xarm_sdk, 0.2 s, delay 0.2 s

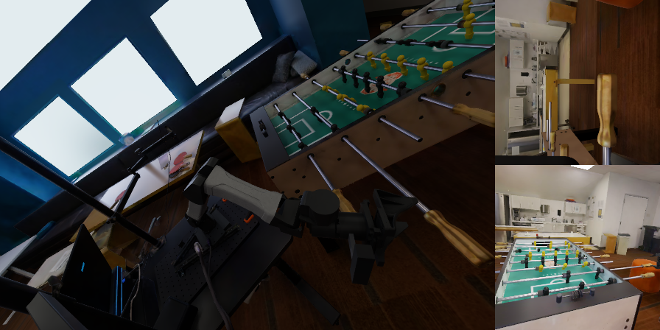R 348 -568 152, 59 -74 -32, -29 18 -94, 73. Camera 87 -716 613, 24 82 -51, 68 -52 -52
arm.set_servo_cartesian([348.1, -568.3, 152.0, -109.0, -6.5, -139.4])
arm.set_gripper_position(840)

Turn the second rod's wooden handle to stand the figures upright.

finish()
